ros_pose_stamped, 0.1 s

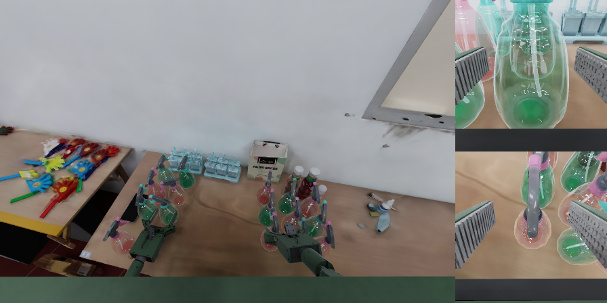R 404 -189 193, 61 8 -78, 12 -99 0, 75. L 532 279 82, 96 -19 -19, -19 -98 0, 82. Base. Camera 111 0 926, 69 0 -73, 0 -100 0
right_pose: {position: {x: 0.4041, y: -0.1887, z: 0.1931}, orientation: {x: -0.943, y: -0.058, z: -0.327, w: 0.021}}
right_gripper: {position: 0.0745}
left_pose: {position: {x: 0.5319, y: 0.2792, z: 0.0825}, orientation: {x: 0.768, y: -0.076, z: 0.634, w: 0.061}}
left_gripper: {position: 0.0818}
base: {forward: 0.0000, left: 0.0000, turn_left: 0.000}

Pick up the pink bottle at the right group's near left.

right_pose: {position: {x: 0.4137, y: -0.1870, z: 0.1531}, orientation: {x: -0.943, y: -0.058, z: -0.327, w: 0.022}}
right_gripper: {position: 0.0761}
left_pose: {position: {x: 0.4931, y: 0.2833, z: 0.1018}, orientation: {x: 0.769, y: -0.078, z: 0.632, w: 0.063}}
left_gripper: {position: 0.0852}
base: {forward: 0.0000, left: 0.0000, turn_left: -0.001}
